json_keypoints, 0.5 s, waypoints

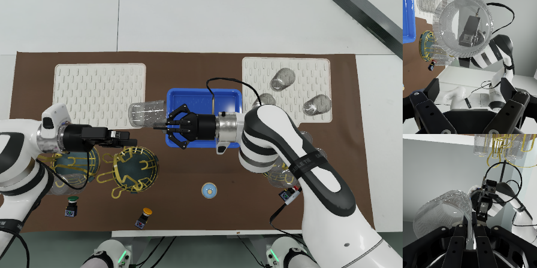R 536 112 308, 3 100 -2, -100 3 -9, 8. L 495 174 327, -3 -100 -9, 11 -9 99, 88. Camera 449 -1 856, 12 -2 -99, -1 -100 2
{"right": {"points": [532.1, -7.5, 310.2, 549.7, 112.1, 309.1, 521.7, 112.8, 306.5]}, "left": {"points": [499.2, 293.9, 337.6, 501.3, 169.5, 380.3, 489.5, 179.3, 273.8]}}

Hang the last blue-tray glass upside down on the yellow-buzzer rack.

{"right": {"points": [531.6, -6.0, 310.7, 548.0, 113.3, 312.6, 528.0, 114.4, 310.6]}, "left": {"points": [539.7, 281.2, 323.6, 549.6, 161.3, 376.7, 534.4, 161.2, 270.2]}}
